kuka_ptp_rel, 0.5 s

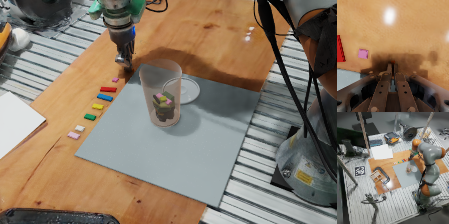R joints -14 49 5 -79 -6 52 -22, 607 -115 14, 0 -1 -100, 28 -96 1, 7. Camera 67 565 739, 35 -57 -74, -89 -46 -6

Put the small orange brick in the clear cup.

PTP_REL {A1 0.13, A2 -6.58, A3 0.48, A4 -1.78, A5 0.43, A6 4.85, A7 0.07}
GRIP(0.0)
